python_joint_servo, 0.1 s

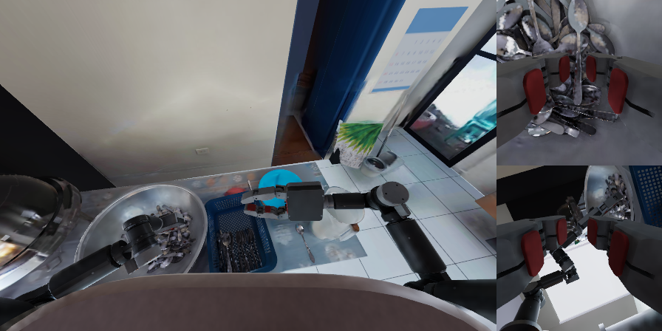R joints -86 92 -106 99 72 -73 -145, 360 13 372, 8 97 -21, -34 -17 -93, 37. L joints -84 -79 145 -102 18 85 -78, 386 366 77, 32 12 -94, 34 -94 -1, 31. Torso joints 268. Base. Head 0 50. Camera 78 0 933, 63 0 -77, 0 -100 0
right.servo_j([-1.502, 1.604, -1.848, 1.730, 1.259, -1.282, -2.525])
right.gripper.move(0.037)
left.servo_j([-1.471, -1.373, 2.528, -1.783, 0.306, 1.482, -1.367])
left.gripper.move(0.031)
torso.move(0.268)
base.move(0.000, 0.000, 0.000)
head.move(0.000, 0.878)

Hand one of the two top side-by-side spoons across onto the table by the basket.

right.gripper.move(0.034)
left.servo_j([-1.466, -1.372, 2.529, -1.779, 0.313, 1.474, -1.372])
left.gripper.move(0.032)
base.move(0.000, 0.000, 0.001)
